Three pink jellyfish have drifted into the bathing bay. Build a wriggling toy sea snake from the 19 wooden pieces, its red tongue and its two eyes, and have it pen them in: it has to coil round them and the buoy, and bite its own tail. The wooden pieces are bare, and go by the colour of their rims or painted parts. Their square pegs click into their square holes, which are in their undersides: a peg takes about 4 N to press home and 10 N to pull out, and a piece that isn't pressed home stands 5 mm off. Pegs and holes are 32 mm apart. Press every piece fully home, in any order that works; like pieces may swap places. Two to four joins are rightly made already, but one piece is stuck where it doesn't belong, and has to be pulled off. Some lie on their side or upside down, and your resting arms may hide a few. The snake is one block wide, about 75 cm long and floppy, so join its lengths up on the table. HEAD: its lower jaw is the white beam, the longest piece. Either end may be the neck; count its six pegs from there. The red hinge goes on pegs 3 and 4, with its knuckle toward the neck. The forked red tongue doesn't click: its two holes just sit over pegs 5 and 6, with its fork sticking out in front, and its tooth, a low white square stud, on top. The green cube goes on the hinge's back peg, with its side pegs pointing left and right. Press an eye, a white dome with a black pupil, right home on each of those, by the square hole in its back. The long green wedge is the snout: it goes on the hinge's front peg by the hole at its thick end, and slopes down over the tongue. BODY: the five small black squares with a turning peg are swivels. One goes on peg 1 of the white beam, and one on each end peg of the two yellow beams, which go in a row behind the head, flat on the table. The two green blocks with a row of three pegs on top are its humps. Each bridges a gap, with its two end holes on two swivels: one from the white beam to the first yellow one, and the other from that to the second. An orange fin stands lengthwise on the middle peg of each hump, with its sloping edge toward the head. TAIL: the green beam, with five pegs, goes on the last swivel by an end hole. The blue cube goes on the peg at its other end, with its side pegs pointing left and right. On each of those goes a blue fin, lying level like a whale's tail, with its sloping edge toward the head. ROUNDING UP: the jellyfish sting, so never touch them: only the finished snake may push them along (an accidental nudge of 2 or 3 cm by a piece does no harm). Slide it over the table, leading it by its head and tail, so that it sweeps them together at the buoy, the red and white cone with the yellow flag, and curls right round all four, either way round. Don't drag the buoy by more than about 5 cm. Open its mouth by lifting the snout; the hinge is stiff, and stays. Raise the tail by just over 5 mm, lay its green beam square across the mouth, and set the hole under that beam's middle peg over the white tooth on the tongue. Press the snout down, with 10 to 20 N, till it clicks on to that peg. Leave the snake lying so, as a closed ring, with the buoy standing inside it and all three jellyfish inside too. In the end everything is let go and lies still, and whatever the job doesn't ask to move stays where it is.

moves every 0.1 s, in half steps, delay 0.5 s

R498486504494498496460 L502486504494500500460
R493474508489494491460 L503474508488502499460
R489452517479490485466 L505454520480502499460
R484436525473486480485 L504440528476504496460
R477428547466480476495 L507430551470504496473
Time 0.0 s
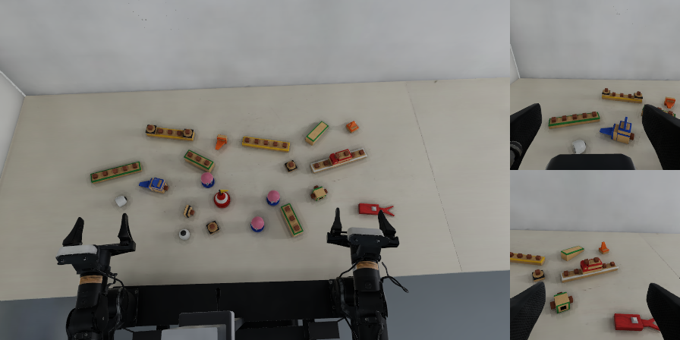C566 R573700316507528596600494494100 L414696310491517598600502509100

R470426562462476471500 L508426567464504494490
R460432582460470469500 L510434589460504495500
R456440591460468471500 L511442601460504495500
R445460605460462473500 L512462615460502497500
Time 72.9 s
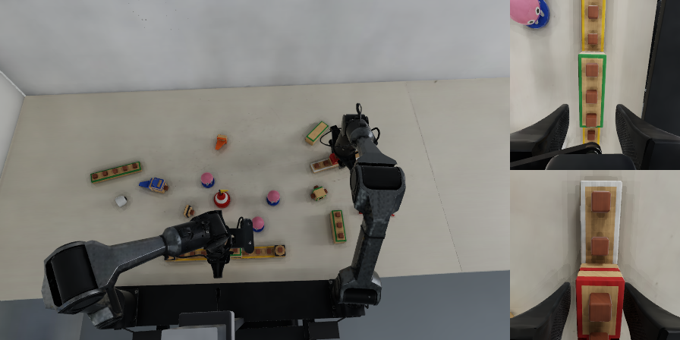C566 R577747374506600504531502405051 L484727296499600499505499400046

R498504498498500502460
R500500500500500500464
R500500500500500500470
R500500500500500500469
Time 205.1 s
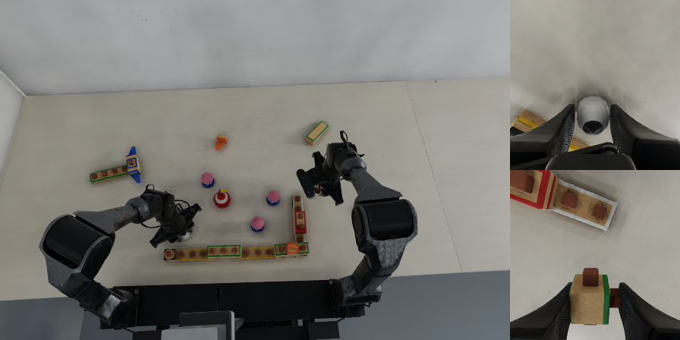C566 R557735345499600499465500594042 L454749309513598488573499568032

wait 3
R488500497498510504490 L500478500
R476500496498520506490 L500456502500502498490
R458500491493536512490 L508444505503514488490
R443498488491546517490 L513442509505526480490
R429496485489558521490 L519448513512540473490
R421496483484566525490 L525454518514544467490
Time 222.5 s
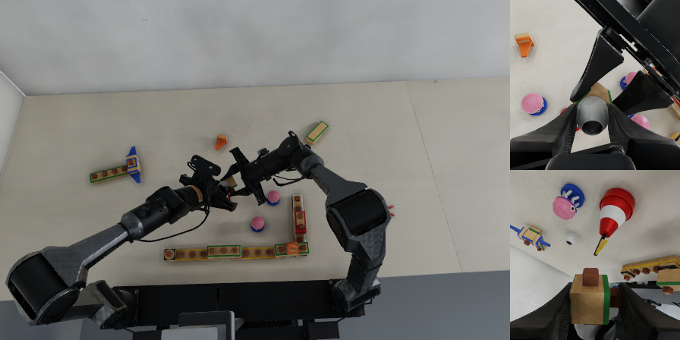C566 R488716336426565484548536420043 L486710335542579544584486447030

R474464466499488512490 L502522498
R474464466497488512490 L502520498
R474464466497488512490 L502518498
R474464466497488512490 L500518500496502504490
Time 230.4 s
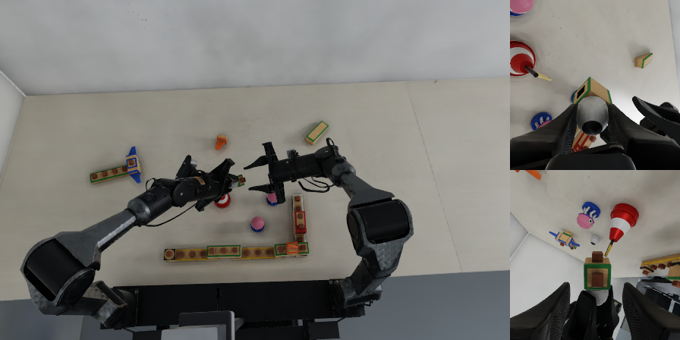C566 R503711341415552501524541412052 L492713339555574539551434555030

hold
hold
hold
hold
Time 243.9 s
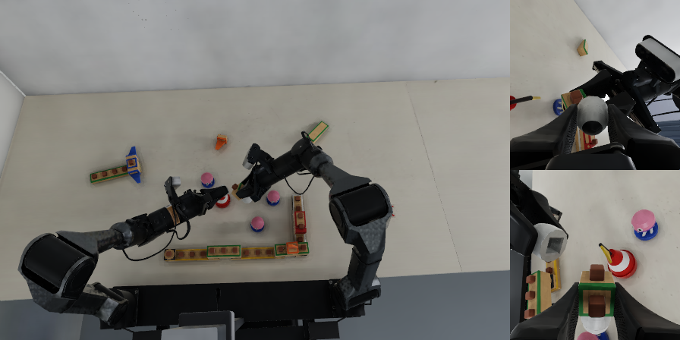C566 R496721336427565478519551584031 L486711332580529552542410487030

L500494502
hold
hold
hold
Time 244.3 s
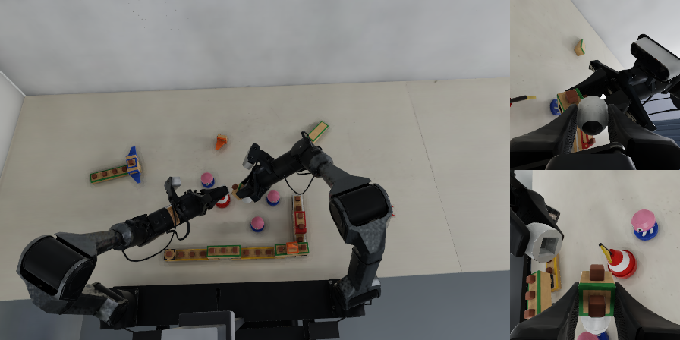C566 R496721336427565478520551584031 L487709332581527552540410485030

hold
R496498498508492501490 L485506517504492506490
R492494493516484499490 L470514534505484514490
R491488491528474498490 L446526553504474524490
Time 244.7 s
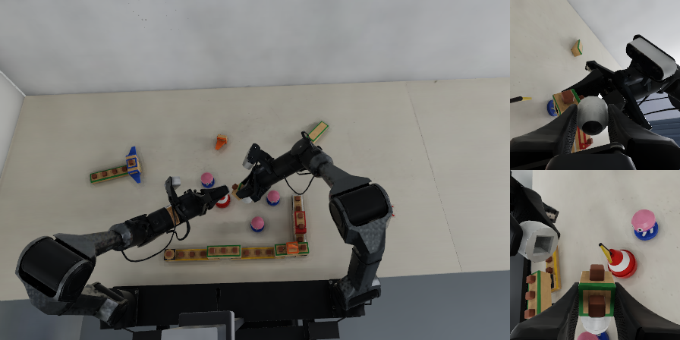C566 R496721336427565478520551584031 L487709332581527552540410485029

R488484493538466497490 L430536563504466534490
R484474497550458497490 L403546572499458544490
R484468501558452498490 L385556573497454552490
R484468505558456498490 L372566556484454555490
R485470507554460498490 L367574537474458556490
R487474509546468499490 L379578504460466551490
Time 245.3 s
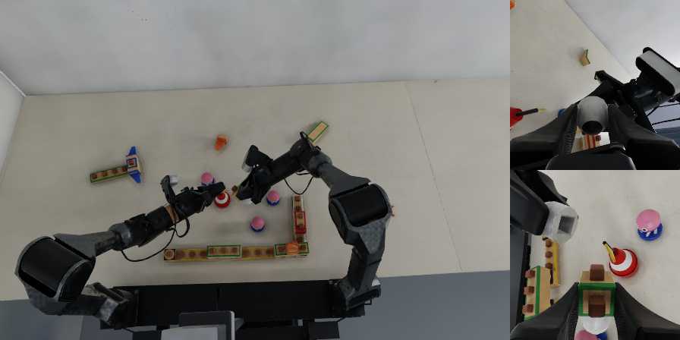C566 R495721335429566476514546588031 L482711336574531559548413486029

R489476511540472499490 L391580481453472545490
R491478513534478500490 L425572455444484530490
R491478513530482500490 L450566437441494518490
R491482513522488501490 L491548425440506498490
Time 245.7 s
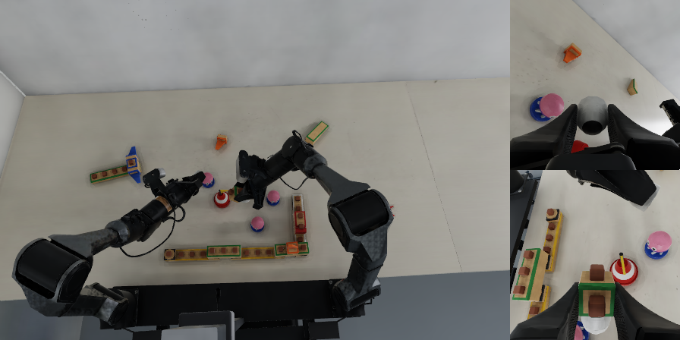C566 R493718333435572477491523597031 L464720347546550573572430502029

R491484513518494501490 L519534421443514486490
R493486514514498501490 L557506426452524471490
R493486514512498501490 L583484431461528457490
R495488514512498501490 L602452449474534444490
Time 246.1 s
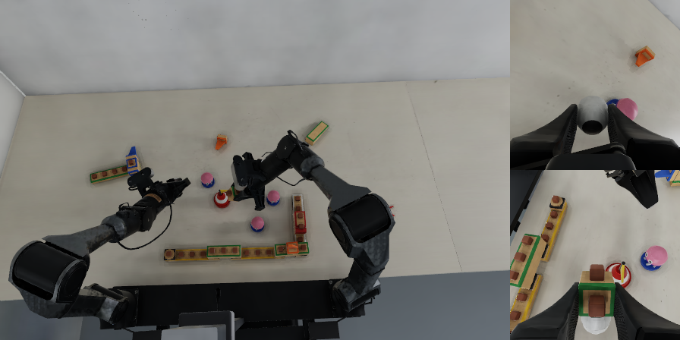C566 R492715332439577479475507597031 L447733342520578559584456530029

R493488514512498501490 L611428463486534435490
R495490510510500501490 L609406483501534432490
R497492508 L605392495511532433490
R500496504 L586394508518524439490
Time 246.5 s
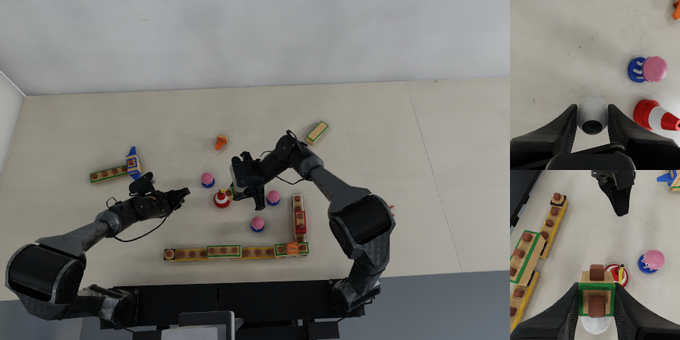C566 R492715332440577480473504596031 L451737331531588535583457535030

L571400513522520447490
L559420514521514457490
L553434514518512463490
L545464511510508475490
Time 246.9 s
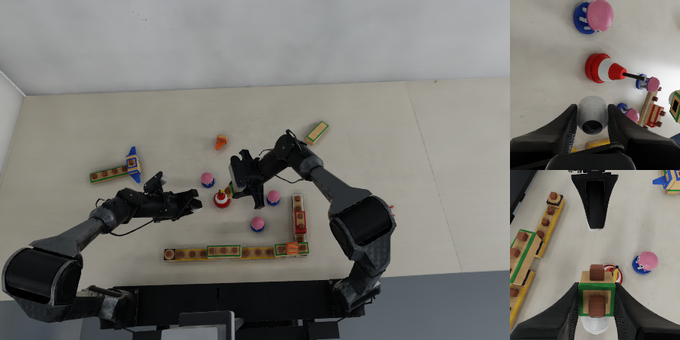C566 R491714333439578483473500596031 L467726326563575521571434525030

L544490507505508484490
L532500502501506490490
L520498499498504494490
L512496499498504494490
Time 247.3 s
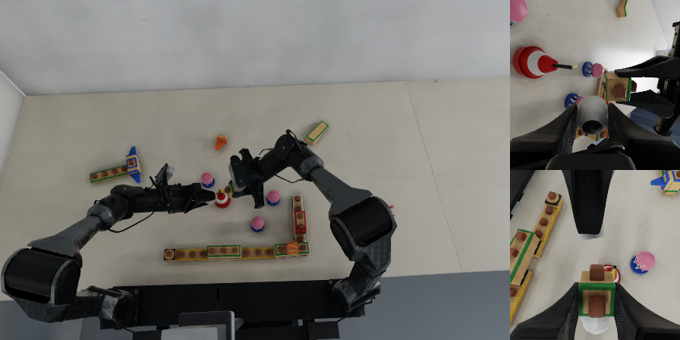C566 R491713334439578484473499596031 L478713328581554523553416510030

L508496499498504496490
L508496499
L508496499
L506498496
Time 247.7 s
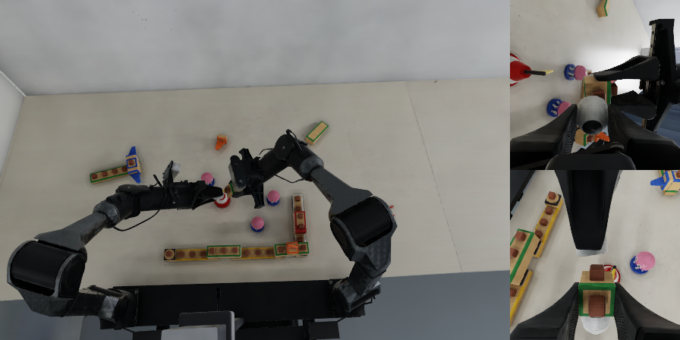C566 R491713334439578484473499596031 L483711330585547523547412506030

L506498496
L504498496
hold
hold
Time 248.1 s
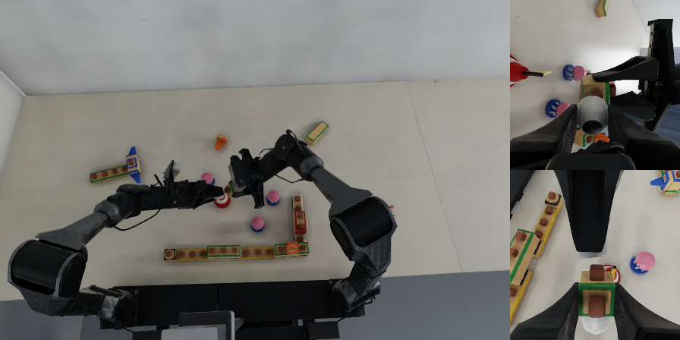C566 R491713334439578484473499596031 L483710330585547523547412505030

hold
hold
L506504504
L510506507500502498490
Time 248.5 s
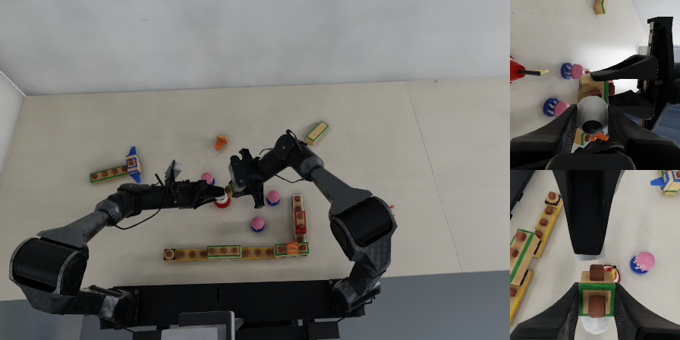C566 R491713334439578484473499596031 L484710330586546522546411506030

L508504507
L506502506
L504500504
hold
hold
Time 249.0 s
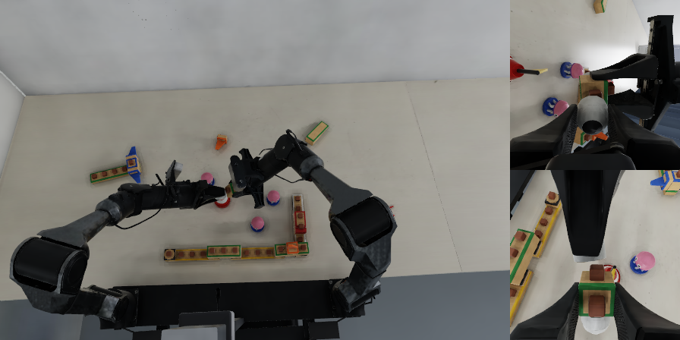C566 R491713334439578484473499596031 L485711330587546521545411506030

hold
hold
L498500504
L498500506
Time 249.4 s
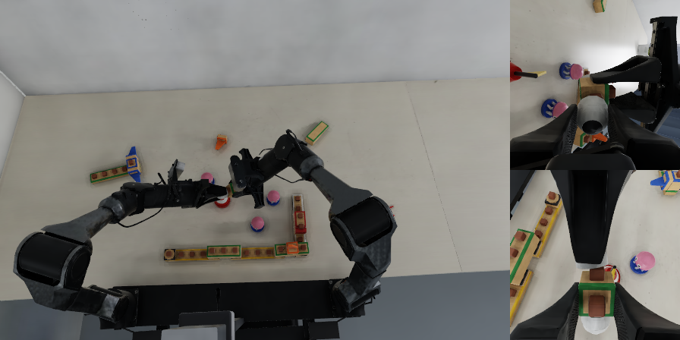C566 R491713334439578484473499596031 L486711331587545520545411506030

L497498508
L497498508
L500496506
L502498502
L502500502
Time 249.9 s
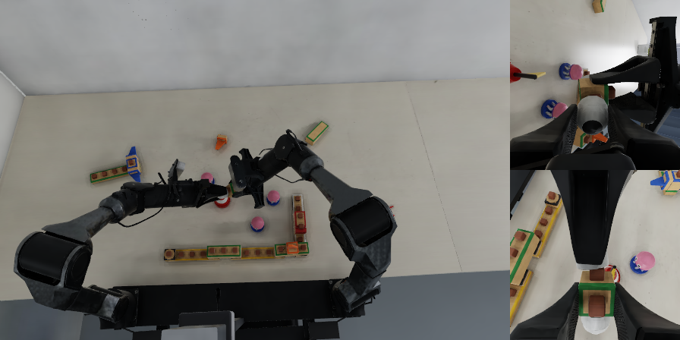C566 R491713334440578484473499596031 L486711331587545520545411505030

L502502502
hold
hold
hold
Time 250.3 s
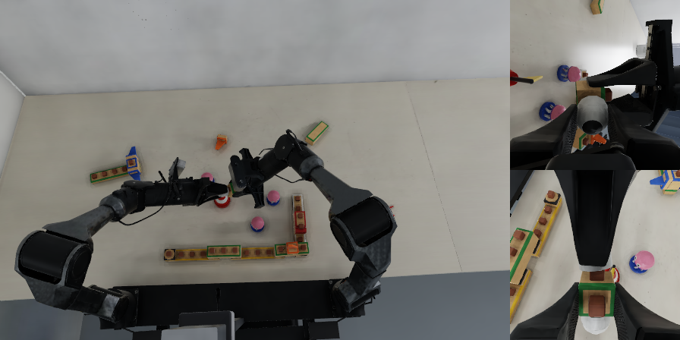C566 R491713334440578484473499596031 L486711332587544521544410505030

hold
hold
hold
hold
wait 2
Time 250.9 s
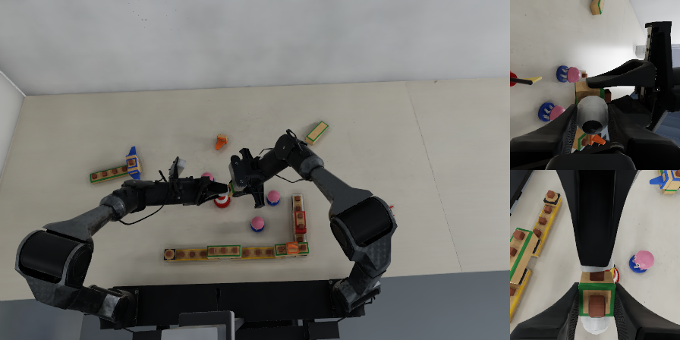C566 R491713334440578484473499596031 L486710332587544521544410505030

hold
hold
hold
hold
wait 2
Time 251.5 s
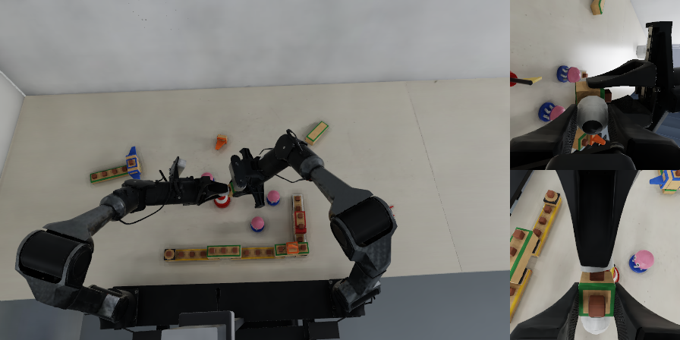C566 R491713334440578484473499596031 L487711332587545521545411505030

L500500500498502502490
L500500500494506506490
L502500500489508509490
L502500500487512511490
L500502498487512513490
L500502498487512513490
L500500498487512513490
